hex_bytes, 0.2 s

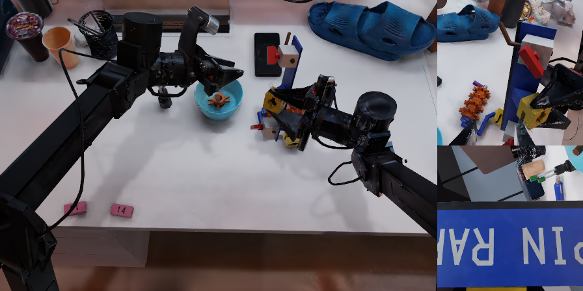R 89 628 417, -86 7 50, -12 93 -34, 34. L 11 578 457, 88 37 29, 44 -41 -80, 29. Camera 843, -2 89 46, 100 3 0

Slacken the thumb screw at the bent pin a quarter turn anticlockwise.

7927707D08A37516A2BC48939247B174A8966C4A7E
